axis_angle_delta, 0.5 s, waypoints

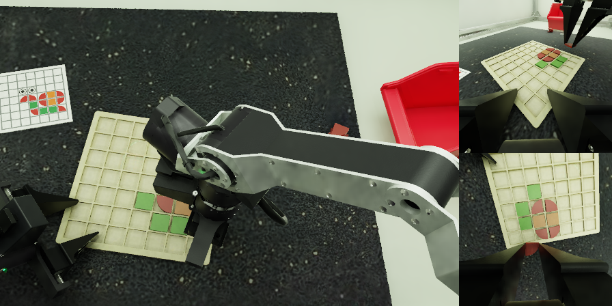R 228 -46 42, 6 4 -100, 93 -37 4, 23. L 239 132 14, 47 -66 -58, -83 -55 -5, 53. Camera 9 3 691, 44 -11 -89, -5 -99 10

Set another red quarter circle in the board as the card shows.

right position: 0.1 2.0 -1.4; rotation: -0.06 -0.20 0.98 7.1; gripper: 1.6
left position: -1.6 1.2 -2.2; rotation: 0.54 0.81 0.22 6.9; gripper: 5.2
